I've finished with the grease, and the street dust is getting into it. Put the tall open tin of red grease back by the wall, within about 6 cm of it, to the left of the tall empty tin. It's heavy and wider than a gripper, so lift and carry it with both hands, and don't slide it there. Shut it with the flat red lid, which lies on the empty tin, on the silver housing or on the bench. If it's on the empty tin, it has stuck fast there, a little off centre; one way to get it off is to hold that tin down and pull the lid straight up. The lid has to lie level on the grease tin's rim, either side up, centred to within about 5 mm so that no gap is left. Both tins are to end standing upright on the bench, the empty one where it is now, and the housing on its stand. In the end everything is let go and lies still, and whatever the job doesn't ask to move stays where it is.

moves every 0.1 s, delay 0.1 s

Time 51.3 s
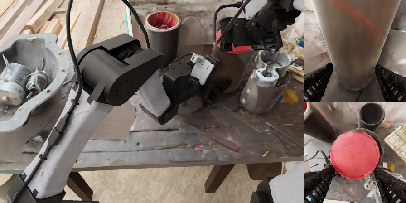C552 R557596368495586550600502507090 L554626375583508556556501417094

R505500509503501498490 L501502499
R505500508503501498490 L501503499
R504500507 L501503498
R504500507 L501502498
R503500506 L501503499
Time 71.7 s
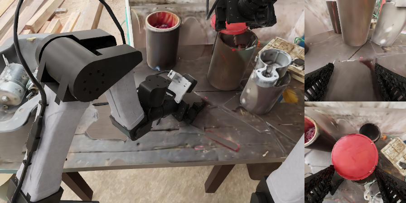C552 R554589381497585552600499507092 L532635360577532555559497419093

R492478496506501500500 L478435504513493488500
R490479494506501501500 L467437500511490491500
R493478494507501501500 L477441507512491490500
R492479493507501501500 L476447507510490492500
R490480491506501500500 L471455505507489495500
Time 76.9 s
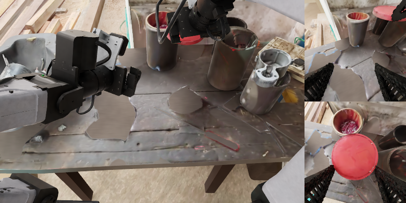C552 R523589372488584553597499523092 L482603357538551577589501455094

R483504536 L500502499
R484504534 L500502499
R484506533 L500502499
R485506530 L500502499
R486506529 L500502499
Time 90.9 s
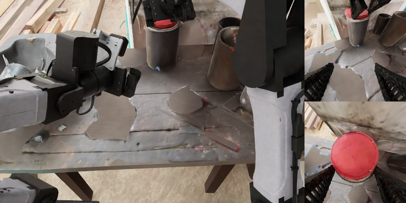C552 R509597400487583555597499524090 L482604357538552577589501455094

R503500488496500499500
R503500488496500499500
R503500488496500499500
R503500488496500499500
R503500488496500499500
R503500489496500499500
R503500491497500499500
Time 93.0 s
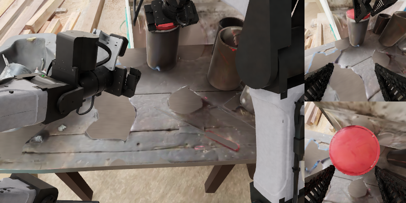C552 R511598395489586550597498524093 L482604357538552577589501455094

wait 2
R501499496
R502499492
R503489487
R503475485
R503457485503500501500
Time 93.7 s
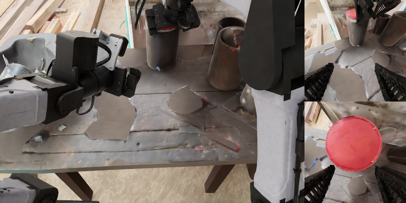C552 R512600393490588547597498524093 L482604357538552577589501455094

R504448483
R503452486
R501456489
R501472490
R501484493
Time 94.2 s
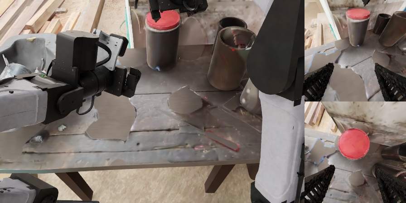C552 R513584388489586549597498524093 L482604357538552577589501455094

R500491496
R499490498
R498489500
R497489501503501501500
R497489502503501501500
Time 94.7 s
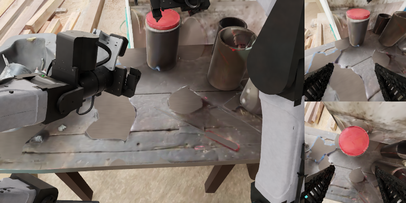C552 R514583387490587547597498524093 L482604357538552577589501455094

R498492502
R500494502
R502498501
R502499501
R502499500
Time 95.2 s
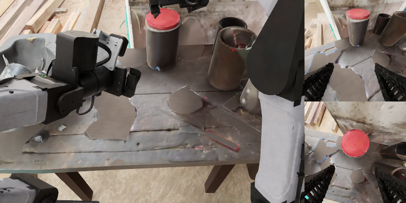C552 R513581387489586549597499524093 L482604357538552577589501455094

hold
hold
hold
hold
hold
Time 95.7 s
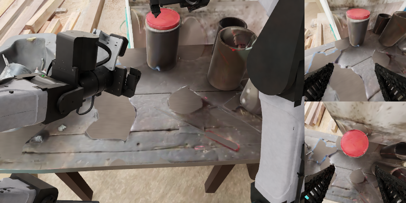C552 R513581387490586550597499523093 L482604357538552577589501455094

hold
hold
hold
hold
hold
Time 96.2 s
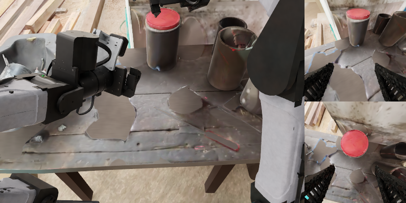C552 R513581387490586550597498523093 L482604357538552577589501455094

hold
hold
hold
hold
hold
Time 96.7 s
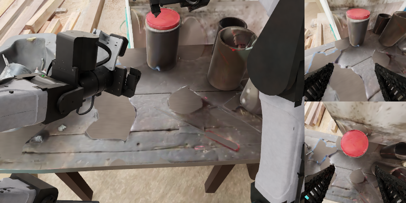C552 R513581387490586550597498523093 L482604357538552577589501455094

hold
hold
hold
hold
hold
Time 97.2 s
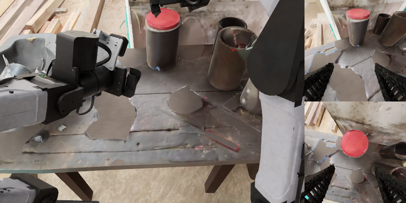C552 R513581387490586550597498523093 L482604357538552577589501455094

done
